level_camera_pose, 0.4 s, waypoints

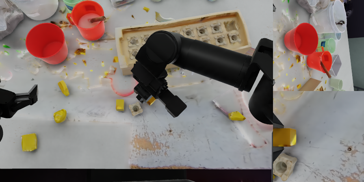R 34 807 203, 0 100 -1, -71 0 -70, 32. L -339 650 209, 19 57 80, 97 4 -25, 107. Camera 857, -1 97 26, 100 1 0
R509702301500600499429500430032 L415662302519557580597504475107

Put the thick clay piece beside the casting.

R507703302500600500432500427025
